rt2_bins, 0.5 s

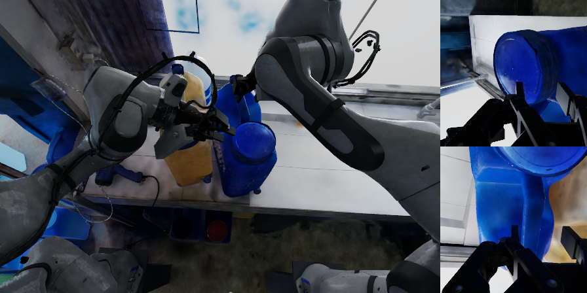R 495 -50 466, 6 26 -96, -25 94 24, 57. L 371 8 460, 4 -79 -61, -2 61 -79, 46. Camera 57 7 1034, 44 2 -90, 6 -100 1

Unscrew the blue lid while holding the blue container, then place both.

0 130 131 108 129 128 126 91 127 117 117 128 128 128 124
